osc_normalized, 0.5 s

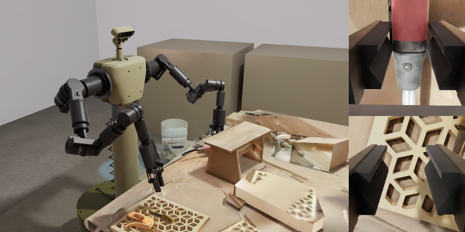R 595 -437 116, 26 6 -96, 25 -97 0, 29. L 594 177 67, 8 -29 -95, -76 61 -25, 27. Base. Camera 1263 -1453 876, -47 81 -34, 86 50 0

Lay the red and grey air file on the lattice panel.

[-0.234, 0.722, 0.265, 0.037, -0.033, 0.638, 0.22, -0.315, -0.195, 0.280, 0.010, 0.014, 0.246, 1.00, 0.000, 0.000, 0.000]
